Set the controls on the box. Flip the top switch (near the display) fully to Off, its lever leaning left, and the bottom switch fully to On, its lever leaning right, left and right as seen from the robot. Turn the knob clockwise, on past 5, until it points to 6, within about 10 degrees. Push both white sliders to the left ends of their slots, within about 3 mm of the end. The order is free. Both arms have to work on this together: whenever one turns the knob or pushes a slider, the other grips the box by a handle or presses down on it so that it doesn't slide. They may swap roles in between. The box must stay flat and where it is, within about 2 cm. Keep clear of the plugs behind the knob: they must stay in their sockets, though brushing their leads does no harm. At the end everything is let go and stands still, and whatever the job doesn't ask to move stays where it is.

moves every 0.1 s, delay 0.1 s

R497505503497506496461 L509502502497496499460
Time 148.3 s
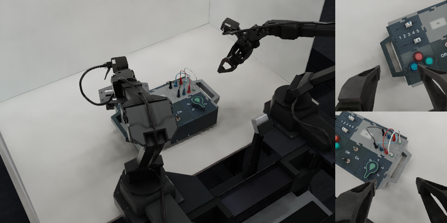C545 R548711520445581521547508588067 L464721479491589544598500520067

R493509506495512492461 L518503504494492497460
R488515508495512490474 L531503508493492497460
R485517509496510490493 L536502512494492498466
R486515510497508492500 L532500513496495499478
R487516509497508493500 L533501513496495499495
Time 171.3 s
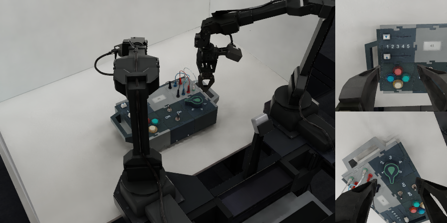C545 R530719506500600500500500400066 L472723498491598515585500553066

hold
hold
hold
hold
hold
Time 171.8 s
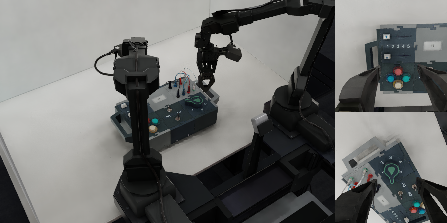C545 R530719506500600500500500400066 L472723498491598515585500553066

done
